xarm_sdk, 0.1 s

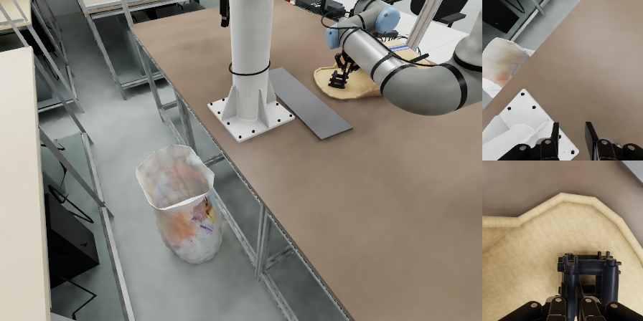R 439 -68 62, 0 0 -100, -58 81 0, 11. L 21 256 263, -28 -5 -96, 70 68 -24, 33. Camera -474 -682 634, 34 57 -75, 85 -52 -2
right.set_servo_cartesian([438.9, -68.5, 61.5, 179.9, 0.2, -144.3])
right.set_gripper_position(111)
left.set_servo_cartesian([21.0, 256.1, 263.1, -166.2, -8.7, 132.2])
left.set_gripper_position(316)

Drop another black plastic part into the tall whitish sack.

right.set_servo_cartesian([438.9, -68.7, 68.7, 179.9, 0.2, -144.3])
right.set_gripper_position(0)
left.set_servo_cartesian([20.9, 256.0, 263.1, -166.2, -8.7, 132.2])
